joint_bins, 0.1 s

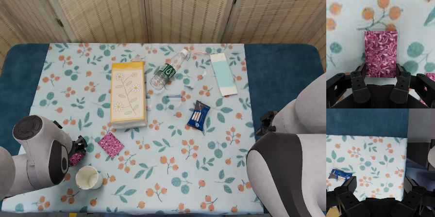R joints 1 -40 -1 -153 -1 113 46, 330 -253 302, -2 0 -100, -100 1 2, 85. L joints 4 11 6 -157 -4 167 -79, 380 319 22, -1 0 -100, 73 -69 -1, 53. Camera 201 -12 870, 40 1 -92, -1 -100 -1

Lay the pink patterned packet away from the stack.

128 128 128 128 128 128 128 255 128 127 128 128 128 128 128 104
